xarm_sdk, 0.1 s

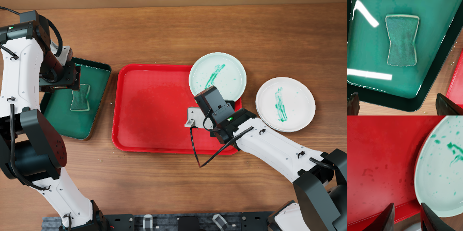R 319 -106 71, 49 -10 -87, 87 0 49, 26. L 376 338 145, -2 0 -100, 4 -100 0, 71. Camera 32 30 898, 32 0 -95, -1 -100 -1
right.set_servo_cartesian([318.7, -105.9, 70.8, 150.3, 4.9, 87.4])
right.set_gripper_position(239)
left.set_servo_cartesian([376.1, 338.3, 145.3, -179.9, 1.1, 2.1])
left.set_gripper_position(650)

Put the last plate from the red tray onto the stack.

right.set_servo_cartesian([323.9, -103.0, 76.7, 149.2, 4.7, 87.0])
right.set_gripper_position(246)
left.set_gripper_position(660)
